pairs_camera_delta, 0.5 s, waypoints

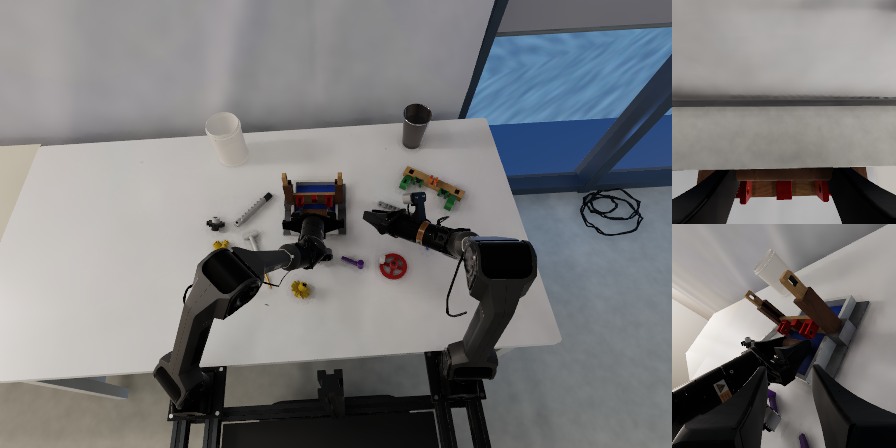R 93 -22 980, -81 -31 50, 55 -12 83, 34. L -60 -30 1093, 0 -44 90, -100 2 1, 69. Camera 979, -3 -49 -87

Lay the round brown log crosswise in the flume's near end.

R: position x=+1 y=-7 z=+1 rotation rx=+1.5 ry=+0.8 rz=+1.1 grip=-1 | L: position x=+0 y=-1 z=-1 rotation rx=+0.3 ry=-0.2 rz=+0.0 grip=+13
